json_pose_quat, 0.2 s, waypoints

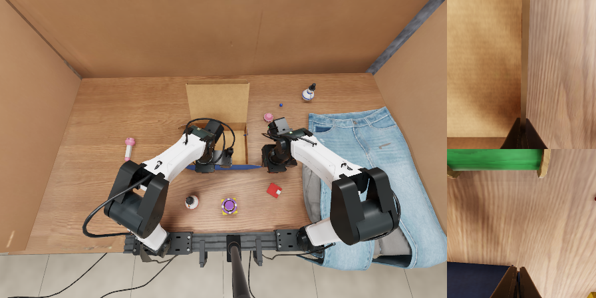R 270 -132 60, -1 25 -97, -100 -9 -1, 3. L 275 93 61, -1 0 -100, -100 2 1, 2. Camera 43 25 826, 36 0 -93, -3 -100 -1
{"right": {"position": [0.270, -0.132, 0.060], "rotation": [0.086, -0.732, 0.670, 0.089], "gripper": 0.003}, "left": {"position": [0.275, 0.093, 0.061], "rotation": [0.005, 0.700, -0.714, -0.005], "gripper": 0.002}}

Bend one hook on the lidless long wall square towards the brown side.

{"right": {"position": [0.272, -0.131, 0.060], "rotation": [0.081, -0.775, 0.620, 0.093], "gripper": 0.000}, "left": {"gripper": 0.000}}
